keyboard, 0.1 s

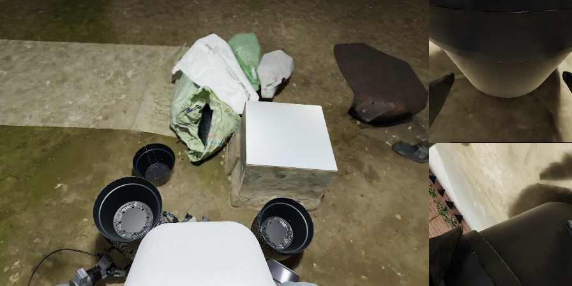R -209 1262 429, -79 47 39, 21 81 -54, 101. L -341 1261 284, 59 47 66, 74 0 -67, 101. Camera 1349, 3 81 58, 100 -4 0

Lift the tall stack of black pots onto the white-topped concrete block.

R> a2 s2 L> d1 w2
